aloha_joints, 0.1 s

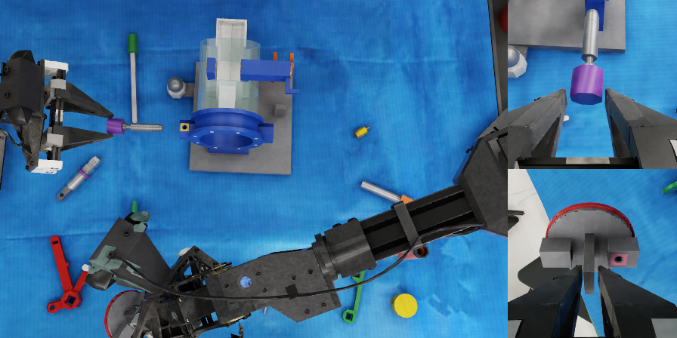R joints 21 36 -24 -2 44 54, -222 120 142, -18 53 -83, 81 -40 -43, 7. L joints 22 -23 79 39 -28 -25, 43 198 108, 2 -85 -52, -100 -3 0, 22. Camera -168 -2 809, 21 -2 -98, 1 -100 2
[0.387, -0.408, 1.382, 0.684, -0.494, -0.438, 0.38, 0.371, 0.623, -0.414, -0.035, 0.770, 0.937, 0.12]

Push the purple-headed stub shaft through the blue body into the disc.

[0.387, -0.408, 1.382, 0.684, -0.494, -0.438, 0.00, 0.382, 0.650, -0.435, -0.079, 0.793, 0.970, 0.00]
